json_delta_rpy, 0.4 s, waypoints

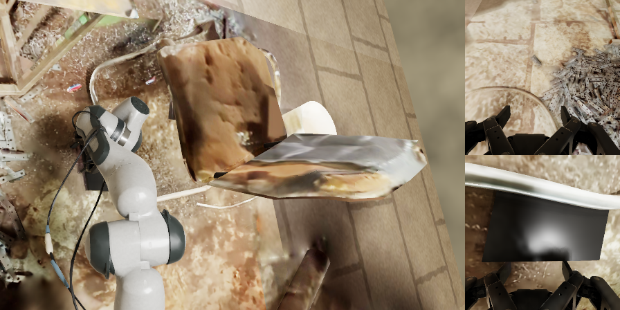R 598 -596 15, -20 12 -97, -98 -6 20, 89. L 349 475 404, 49 2 -87, 1 -100 -2, 89. Camera 324 166 1376, 10 -74 -67, -26 -67 70

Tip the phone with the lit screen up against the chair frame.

{"right": {"position": {"x": 2.4, "y": -16.0, "z": -2.0}, "rotation": {"roll": -5.3, "pitch": -0.4, "yaw": -8.1}}}
